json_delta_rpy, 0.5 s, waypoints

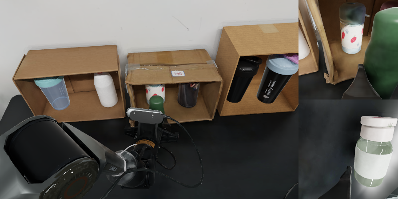R 295 -449 142, 0 9 -100, -89 -46 -4, 83. L 428 32 106, 91 -21 -36, -21 -98 2, 47. Camera 15 44 635, 68 1 -73, -2 -100 -3

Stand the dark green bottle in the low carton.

{"right": {"position": {"x": -6.3, "y": -4.9, "z": -7.6}, "rotation": {"roll": 1.7, "pitch": 3.0, "yaw": -1.0}}, "left": {"position": {"x": 13.8, "y": -23.1, "z": 11.3}, "rotation": {"roll": -1.0, "pitch": -5.8, "yaw": 0.6}, "grip": 0.31}}
